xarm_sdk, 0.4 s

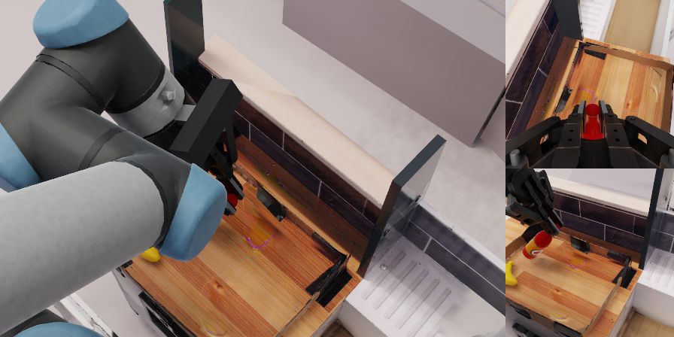R 271 75 109, 16 -47 -87, -95 -30 -1, 15. Camera 35 -192 852, 34 32 -89, 69 -72 0
arm.set_servo_cartesian([270.6, 75.4, 109.3, -179.2, -29.5, -72.9])
arm.set_gripper_position(152)

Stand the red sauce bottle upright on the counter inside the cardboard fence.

arm.set_servo_cartesian([267.6, 85.9, 120.3, -177.6, -53.1, -73.5])
arm.set_gripper_position(3)
